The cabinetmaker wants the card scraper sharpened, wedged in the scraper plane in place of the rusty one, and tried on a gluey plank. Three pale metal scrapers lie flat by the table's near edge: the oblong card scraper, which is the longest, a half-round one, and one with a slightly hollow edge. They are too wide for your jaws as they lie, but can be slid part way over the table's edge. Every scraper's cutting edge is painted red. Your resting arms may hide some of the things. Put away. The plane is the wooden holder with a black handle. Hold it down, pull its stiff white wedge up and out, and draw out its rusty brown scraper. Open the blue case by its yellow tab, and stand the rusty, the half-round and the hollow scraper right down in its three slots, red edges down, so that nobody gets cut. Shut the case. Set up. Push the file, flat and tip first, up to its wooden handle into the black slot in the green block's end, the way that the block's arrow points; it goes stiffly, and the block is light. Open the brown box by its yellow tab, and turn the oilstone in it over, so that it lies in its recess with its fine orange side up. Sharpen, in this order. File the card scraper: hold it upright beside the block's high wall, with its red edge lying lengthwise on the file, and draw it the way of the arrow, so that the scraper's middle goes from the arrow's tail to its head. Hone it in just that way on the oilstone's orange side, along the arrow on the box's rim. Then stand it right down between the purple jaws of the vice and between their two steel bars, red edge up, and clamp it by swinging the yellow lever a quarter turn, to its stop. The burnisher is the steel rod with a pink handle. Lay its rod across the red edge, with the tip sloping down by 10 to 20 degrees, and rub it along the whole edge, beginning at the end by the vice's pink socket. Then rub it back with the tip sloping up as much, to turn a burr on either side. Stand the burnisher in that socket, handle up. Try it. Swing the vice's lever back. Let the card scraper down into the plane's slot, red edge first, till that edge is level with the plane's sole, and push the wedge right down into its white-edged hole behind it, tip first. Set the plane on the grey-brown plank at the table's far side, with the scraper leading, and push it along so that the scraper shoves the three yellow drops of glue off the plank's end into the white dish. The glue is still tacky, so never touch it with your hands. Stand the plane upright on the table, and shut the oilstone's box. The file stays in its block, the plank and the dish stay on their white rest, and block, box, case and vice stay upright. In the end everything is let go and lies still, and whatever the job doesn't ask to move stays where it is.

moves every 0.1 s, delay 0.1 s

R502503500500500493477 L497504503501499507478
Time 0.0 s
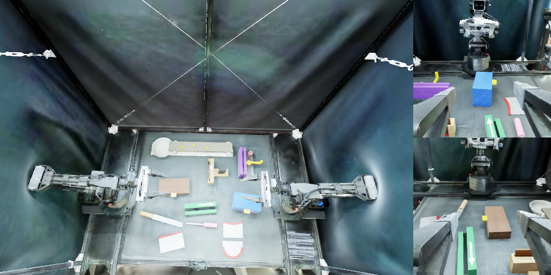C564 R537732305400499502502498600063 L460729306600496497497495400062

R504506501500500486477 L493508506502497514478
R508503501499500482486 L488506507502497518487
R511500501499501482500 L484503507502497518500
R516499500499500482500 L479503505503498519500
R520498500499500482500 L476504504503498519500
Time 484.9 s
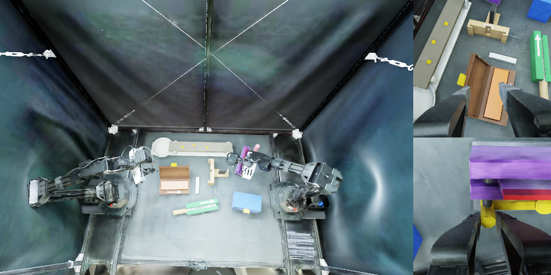C564 R559793342500600499529501596014 L444736329572565524531501405030

R513499498501477501490
R514499499501477501490
R513499500501477501490
R513499500501477501490
R513499501500477501490
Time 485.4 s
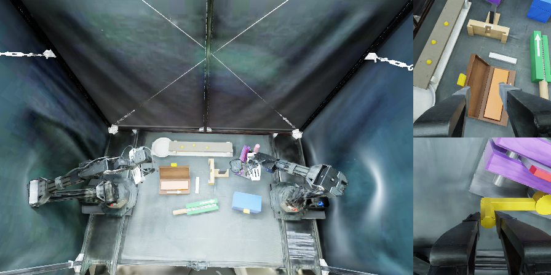C564 R565793341500600499493501600014 L444736329572565524531501405030

R513499502500477501490
R513499502500477501490
R513500503500477501490
R512499504500477501490
R512499505501477501490
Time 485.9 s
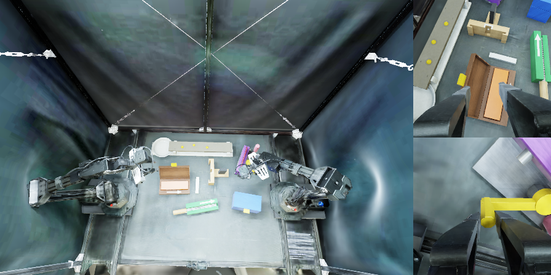C564 R570793343501600498457502590014 L444736329572565524531501405030

R511499506501477502490
R511499506500478501490
R510499507500478501490
R509499507500478501490
R508499508500478501490
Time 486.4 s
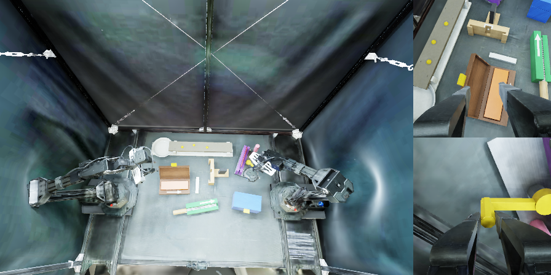C564 R575793346500600498428502569014 L444736329572565524531501405030

R508499508500478501490
R507499508500478501490
R506500509500478500490
R505500510499478500490
R503499507499486500490
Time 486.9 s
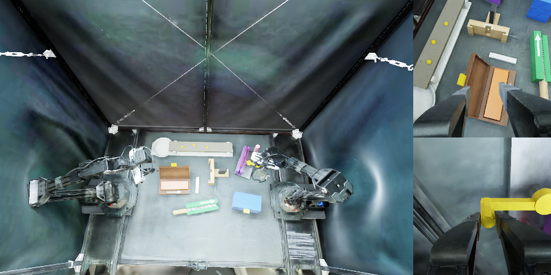C564 R579793351500600499408500539014 L444736329572565524531501405030

R502499506499487500490
R501499507500486500490
R501499508500484500490
R500500507500484500490
R499499507500484500490
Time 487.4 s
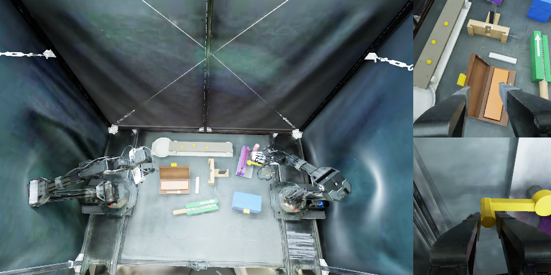C564 R580793354500600498402500519014 L444736329572565524531501405030

R499500507500484500490
R499499506500488500490
R499499503500493500490
R499500501500497500490
hold
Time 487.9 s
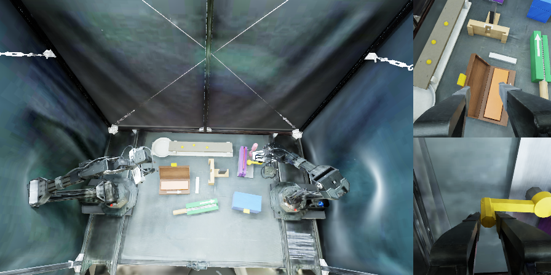C564 R580793356500600498400500504014 L444736329572565524531501405030

hold
hold
R499500500500498499527
R499500500500499500527
R499500499500500500521
hold
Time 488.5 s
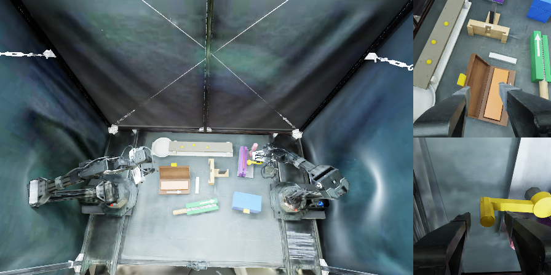C564 R580793357500600498400500502037 L444736329572565524531501405030

hold
hold
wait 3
R500477496
R501454492500502500500
R502447476500503501500
